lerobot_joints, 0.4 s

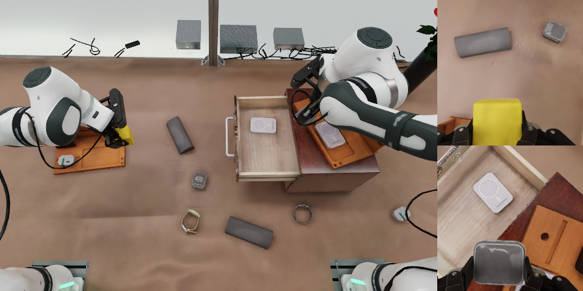R joints 14 -8 11 -128 3 127 -18, 481 -299 293, 10 6 -99, 66 -75 2, 63. L joints -10 -6 -11 -142 -21 143 70, 458 305 204, 8 -29 -95, -96 -26 0, 51. Camera 14 7 1021, 45 -3 -89, -1 -100 2
{"right_j1.pos": 14.1, "right_j2.pos": -8.3, "right_j3.pos": 10.9, "right_j4.pos": -127.6, "right_j5.pos": 2.5, "right_j6.pos": 126.7, "right_j7.pos": -18.1, "right_grip.pos": 71, "left_j1.pos": -10.3, "left_j2.pos": -6.1, "left_j3.pos": -10.9, "left_j4.pos": -141.5, "left_j5.pos": -21.3, "left_j6.pos": 143.1, "left_j7.pos": 69.5, "left_grip.pos": 58}

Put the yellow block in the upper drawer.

{"right_j1.pos": 13.7, "right_j2.pos": -17.1, "right_j3.pos": 9.5, "right_j4.pos": -133.2, "right_j5.pos": 5.0, "right_j6.pos": 123.4, "right_j7.pos": -17.1, "right_grip.pos": 26, "left_j1.pos": -12.4, "left_j2.pos": -4.1, "left_j3.pos": -13.8, "left_j4.pos": -134.4, "left_j5.pos": -18.0, "left_j6.pos": 138.8, "left_j7.pos": 64.2, "left_grip.pos": 13}
